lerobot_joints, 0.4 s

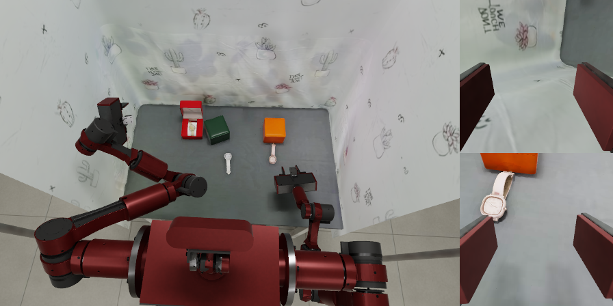R joints 90 -90 -88 -121 4 71 -11, 418 -288 89, 77 5 -64, 13 -99 8, 54. L joints -140 -138 70 -137 46 110 134, 516 375 352, 76 -4 -64, -64 -6 -76, 56. Camera -16 -35 1300, 38 1 -92, 5 -100 1
{"right_j1.pos": 89.8, "right_j2.pos": -90.5, "right_j3.pos": -87.9, "right_j4.pos": -120.6, "right_j5.pos": 4.4, "right_j6.pos": 70.6, "right_j7.pos": -11.3, "right_grip.pos": 59, "left_j1.pos": -139.9, "left_j2.pos": -138.3, "left_j3.pos": 69.7, "left_j4.pos": -137.2, "left_j5.pos": 45.9, "left_j6.pos": 109.9, "left_j7.pos": 133.7, "left_grip.pos": 61}

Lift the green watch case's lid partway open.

{"right_j1.pos": 103.5, "right_j2.pos": -93.2, "right_j3.pos": -91.9, "right_j4.pos": -106.5, "right_j5.pos": 16.7, "right_j6.pos": 75.5, "right_j7.pos": -21.2, "right_grip.pos": 27, "left_j1.pos": -136.9, "left_j2.pos": -136.1, "left_j3.pos": 68.6, "left_j4.pos": -130.3, "left_j5.pos": 39.5, "left_j6.pos": 105.2, "left_j7.pos": 124.0, "left_grip.pos": 29}
